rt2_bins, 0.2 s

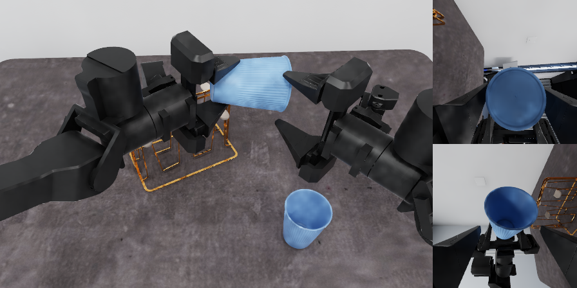R 316 -94 306, 74 68 -1, -1 -1 -100, 86. L 361 -15 309, 60 -80 -5, -4 -9 99, 63. Camera -35 15 623, 65 -2 -76, -3 -100 0

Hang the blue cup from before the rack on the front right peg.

0 123 125 125 107 112 129 0 131 127 126 144 125 132 124
